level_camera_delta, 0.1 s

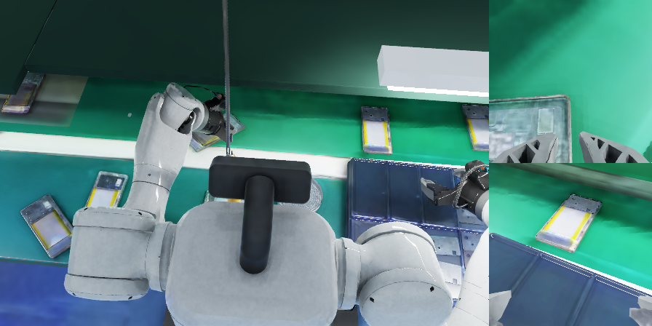R 452 899 569, -24 57 79, 95 -2 30, 79. L -35 1004 801, 52 76 39, 58 1 -81, 14. Camera 1044, 0 83 56, 100 0 0

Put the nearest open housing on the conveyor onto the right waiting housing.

L500503499499500500501
